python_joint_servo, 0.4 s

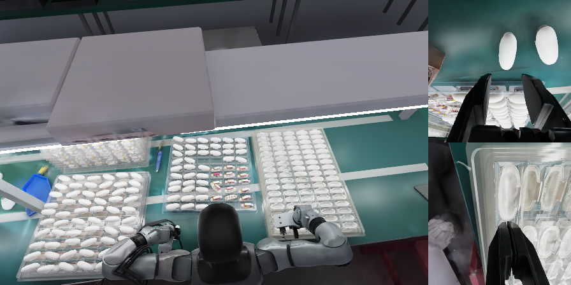R joints -53 -123 78 -31 22 4 45, 129 -294 108, -1 5 -100, 100 -7 -1, 0. L joints -36 112 -54 -47 64 -26 -30, 165 197 77, 30 -8 -95, 22 98 -2, 35. Camera -89 20 1079, 57 -3 -82, -9 -100 -3
right.servo_j([-0.924, -2.140, 1.359, -0.545, 0.388, 0.078, 0.793])
right.gripper.move(0.000)
left.servo_j([-0.626, 1.955, -0.948, -0.812, 1.110, -0.452, -0.525])
left.gripper.move(0.035)

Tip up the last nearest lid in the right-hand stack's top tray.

right.servo_j([-0.901, -2.025, 1.320, -0.681, 0.317, 0.401, 0.747])
left.servo_j([-0.626, 1.955, -0.947, -0.812, 1.109, -0.452, -0.525])
left.gripper.move(0.036)
